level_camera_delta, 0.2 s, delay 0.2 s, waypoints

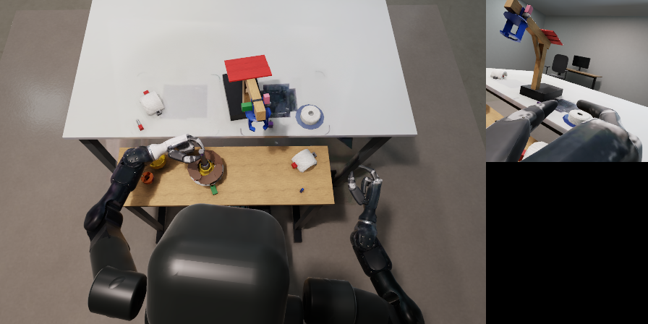R 355 939 354, -58 -15 80, 81 -22 54, 21, tips -1 91 168, 6 136 173, -6 102 117, -26 105 118, -44 107 116. L -131 984 425, 91 2 -42, 42 -2 91, 17, tips -6 85 180, -5 127 183, 9 98 122, 27 101 123, 45 104 119. Camera 1085, 0 93 37, 100 0 0

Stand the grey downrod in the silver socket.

R500500500500500500506t500501500i500499500r500500500l500500500 L501505501498500500483t500500500i500500500
